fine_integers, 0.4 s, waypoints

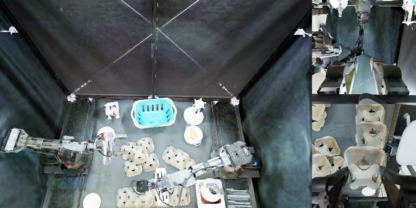R -174 -34 233, -6 17 -98, -100 -6 5, 57. L 2 120 300, 1 -100 1, 100 1 -1, 22. Camera -223 -3 1254, 44 -1 -90, 2 -100 2
-17410,-3393,23337,-22222,20954,2467,5721,235,11988,29963,11895,12144,-12081,2220

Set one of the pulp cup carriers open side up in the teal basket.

-8858,-4770,26424,-18631,17926,8429,4614,232,11990,29954,11898,12143,-12080,2218
